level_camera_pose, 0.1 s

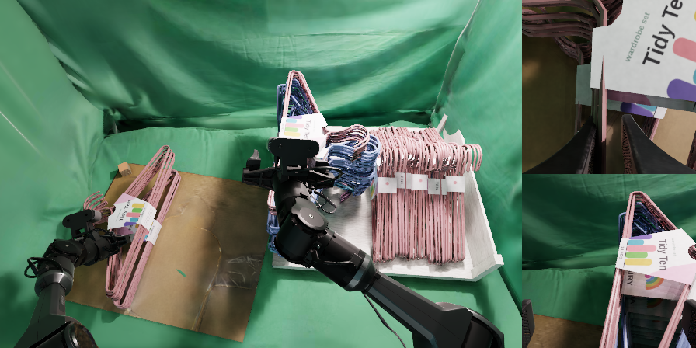R 1 539 383, -10 43 90, 98 19 2, 100. L -445 802 331, -1 83 56, 97 -14 22, 16. Camera 910, -7 84 54, 100 8 0
R500635346490543590598519502100 L389701333499583556597486522016

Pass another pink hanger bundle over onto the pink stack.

R503643346501549587600508494100 L387700333493580559597493522000
